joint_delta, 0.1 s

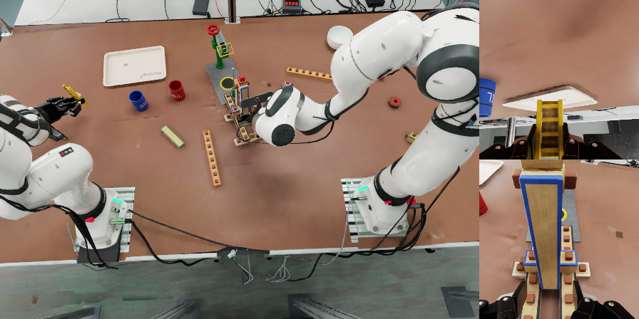R joints 33 16 29 -136 -101 144 132, 329 -52 114, 68 21 -70, 30 -95 0, 58. L joints 38 3 1 -158 -103 125 -21, 432 645 122, 77 -40 -50, 46 89 1, 32. Camera -257 11 1030, 39 -1 -92, -5 -100 -1

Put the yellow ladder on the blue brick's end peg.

R500559483539453498516499 L499500500500500500500469
